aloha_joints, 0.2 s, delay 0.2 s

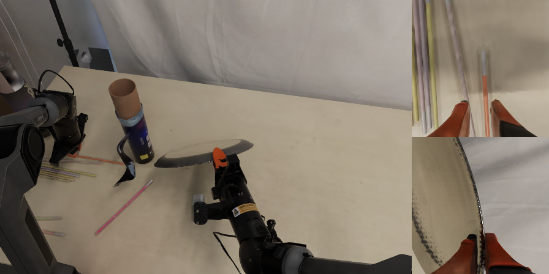R joints 61 105 -45 44 -53 -110, 310 53 194, 87 47 -12, 12 3 99, 6. L joints 19 117 -74 14 48 -76, 355 476 42, 3 24 -97, 100 -5 2, 15. Camera -24 16 725, 59 11 -80, 19 -98 0
[0.333, 2.042, -1.289, 0.247, 0.834, -1.327, 0.15, 1.066, 1.834, -0.777, 0.769, -0.934, -1.915, 0.06]

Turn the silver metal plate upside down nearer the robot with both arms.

[0.325, 2.108, -1.371, 0.303, 0.879, -1.400, 0.14, 1.070, 1.864, -0.763, 0.724, -0.947, -1.910, 0.00]
